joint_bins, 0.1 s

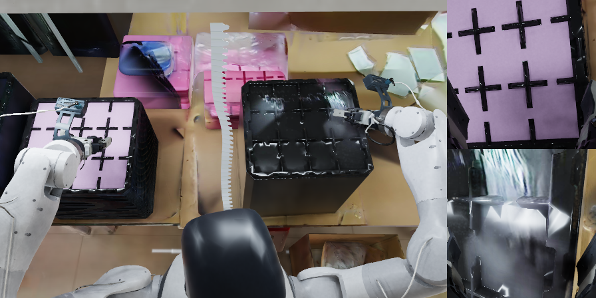R joints 77 -49 -85 -79 71 -6 58, 512 -380 334, 56 37 -74, 6 -91 -42, 114. L joints 67 45 -87 -112 -43 7 -55, 403 378 410, 67 3 -74, -7 -99 -11, 109. Camera -5 -4 1216, 42 1 -91, 0 -100 -1

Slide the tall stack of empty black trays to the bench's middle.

129 128 128 126 128 128 126 218 128 128 128 128 128 128 128 217
